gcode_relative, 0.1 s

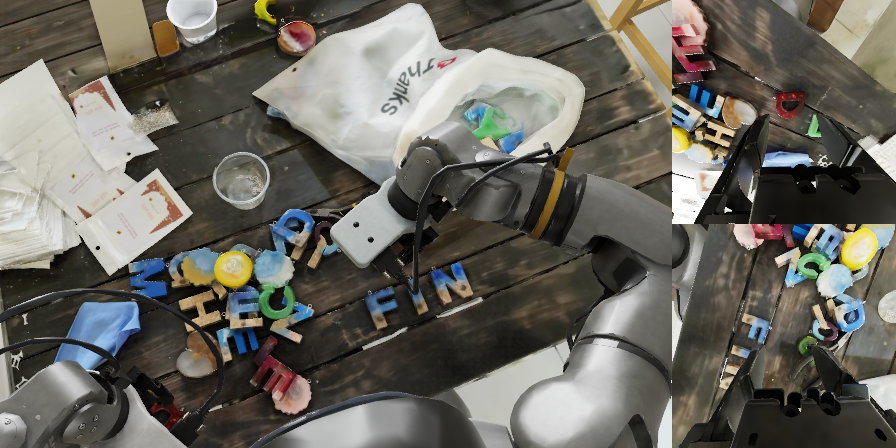R 236 -100 63, -14 36 -92, 94 35 0, 50. L 147 193 60, -10 -5 -99, -51 86 1, 51. Camera 84 4 701, 30 -11 -95, -34 -94 0

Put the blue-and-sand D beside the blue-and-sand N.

T1 G91 G1 X8.7 Y8.5 Z-1.4 A-1.2 B-0.3 C2.0 S50.2
T2 G91 G1 X0.0 Y0.0 Z0.0 A0.0 B0.0 C0.0 S51.2
